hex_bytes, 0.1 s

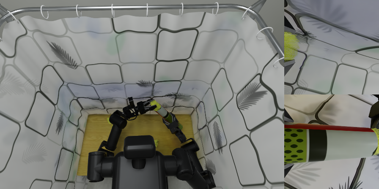R 194 1221 544, -49 -5 87, 77 -49 41, 66. L 79 1044 561, 95 -19 25, 20 -25 -95, 47. Camera 1436, -1 85 52, 100 1 0

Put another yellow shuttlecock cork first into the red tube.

808801801800800800C607D381181E7FC8177F1BEB
